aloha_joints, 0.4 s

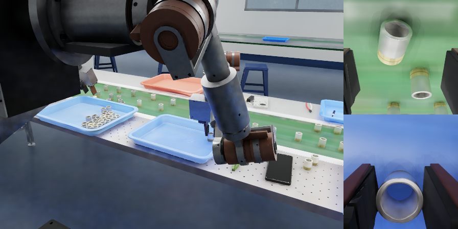R joints -70 75 87 -107 17 111 13, 487 -298 37, 25 4 -97, 12 -99 -1, 24. L joints -114 -53 129 -101 -25 80 129, 600 434 48, 42 0 -91, -1 100 0, 49. Camera -392 -647 478, 80 47 -37, 51 -86 0
[-1.996, -0.933, 2.245, -1.767, -0.440, 1.399, 2.246, 0.68, -1.219, 1.306, 1.525, -1.875, 0.298, 1.940, 0.230, 0.33]

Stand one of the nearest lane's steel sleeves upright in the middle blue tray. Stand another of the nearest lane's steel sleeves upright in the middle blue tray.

[-1.969, -0.956, 2.256, -1.698, -0.410, 1.328, 2.267, 0.69, -1.219, 1.306, 1.524, -1.875, 0.298, 1.940, 0.230, 0.18]
